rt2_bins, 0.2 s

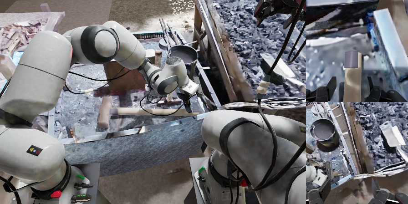R 319 -440 610, 40 -12 -91, -27 -96 0, 77. L 411 -276 70, -5 -34 -94, -100 4 4, 60. Camera -213 -30 904, 63 -4 -78, -6 -100 0

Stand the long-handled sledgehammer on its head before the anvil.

0 128 128 128 128 128 128 35 128 128 128 128 128 128 85
